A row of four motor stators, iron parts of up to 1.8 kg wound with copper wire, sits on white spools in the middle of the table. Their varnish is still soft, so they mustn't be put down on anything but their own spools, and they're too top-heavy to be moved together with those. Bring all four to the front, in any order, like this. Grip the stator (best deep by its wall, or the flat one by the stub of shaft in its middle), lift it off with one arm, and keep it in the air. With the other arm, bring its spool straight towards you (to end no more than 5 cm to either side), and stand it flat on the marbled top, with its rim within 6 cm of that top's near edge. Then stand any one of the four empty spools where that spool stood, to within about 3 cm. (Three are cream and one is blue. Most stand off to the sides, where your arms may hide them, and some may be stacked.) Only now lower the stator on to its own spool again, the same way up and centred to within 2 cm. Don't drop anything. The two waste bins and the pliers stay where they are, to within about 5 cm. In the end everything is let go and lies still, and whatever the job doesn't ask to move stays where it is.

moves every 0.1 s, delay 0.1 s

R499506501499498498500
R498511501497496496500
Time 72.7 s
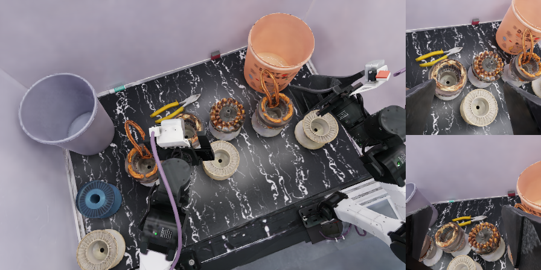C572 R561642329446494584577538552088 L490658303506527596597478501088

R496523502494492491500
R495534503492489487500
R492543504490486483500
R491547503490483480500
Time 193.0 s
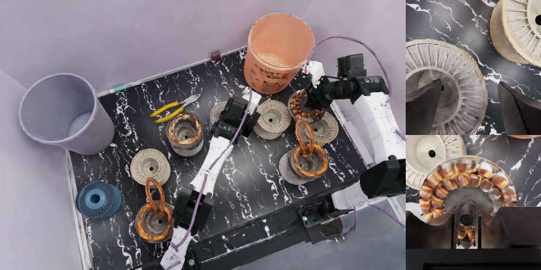C572 R594717349455584532561502579016 L537739342539572557583498445073

L498512498498499503500
L498510498498499503496
L498510498498499503500
L498508497
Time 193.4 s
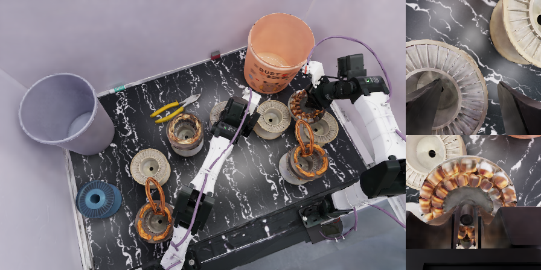C572 R594717349455584532561502579016 L537741342539573557583498445070

L498504497
L498502498
L498502498
L498502498500499502460
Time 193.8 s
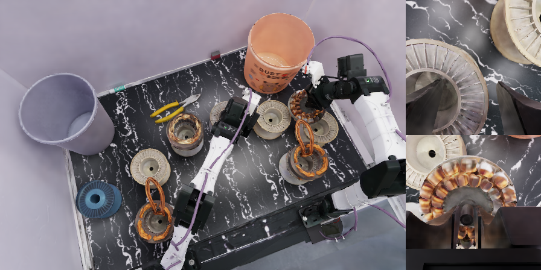C572 R594717349455584532561502579016 L537742342539573557583499445070

L498502498499499501460
L499502497499500501460
L499502497499500500462
L500502497499500500462
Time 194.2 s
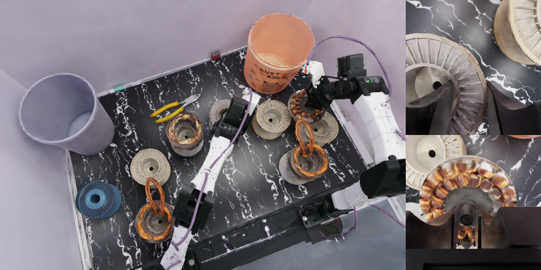C572 R594717349455584532561502579016 L536742342537573558584500446039

L500502497499500500462
L500494497
L500485497
L500476497
L500468498
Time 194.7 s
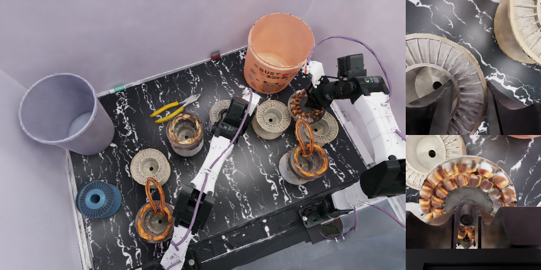C572 R594717349455584532561502579016 L536741341536575556584500446039

L502470502
L502478503
L502488502
L502493501
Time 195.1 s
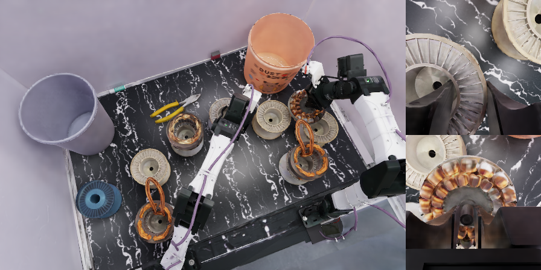C572 R594717349455584532561502579016 L535736341536575556584500446039

L503491503
L503490505503500498490
L503490505503500498490
L503491504503500499490
